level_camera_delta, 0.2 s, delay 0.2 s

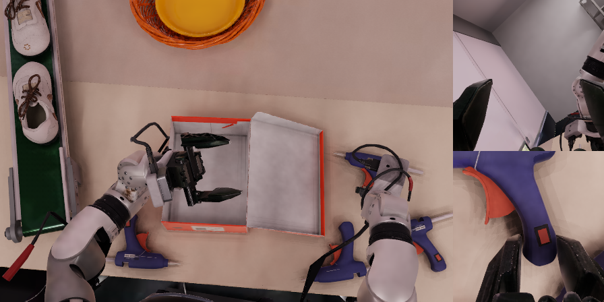R 303 988 227, 28 92 27, 92 -17 -36, 28. L 4 713 215, 86 -49 -11, 23 58 -79, 72. Camera 1002, 0 95 32, 100 0 0

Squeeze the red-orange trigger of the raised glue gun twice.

R501500500500500500513 L500500500500500500501
